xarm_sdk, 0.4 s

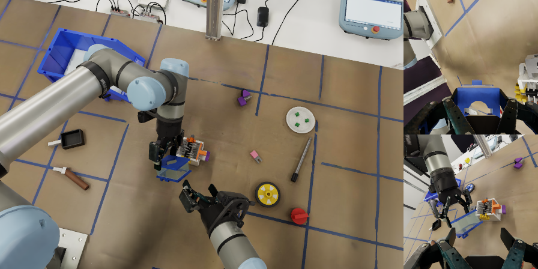R 347 -91 214, 62 52 -59, 14 -81 -57, 86. L 396 26 153, -70 -1 -71, 66 -37 -65, 75. Camera 256 -122 972, 30 7 -95, 22 -98 0
right.set_servo_cartesian([346.8, -91.1, 213.9, -135.7, -34.9, -19.7])
right.set_gripper_position(836)
left.set_servo_cartesian([396.0, 26.2, 153.2, -137.5, 15.2, 74.6])
left.set_gripper_position(725)

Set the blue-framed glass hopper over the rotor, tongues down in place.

right.set_servo_cartesian([346.8, -91.1, 214.1, -135.6, -34.9, -19.7])
right.set_gripper_position(839)
left.set_servo_cartesian([460.4, 10.6, 151.0, -167.4, -11.8, 80.0])
left.set_gripper_position(470)
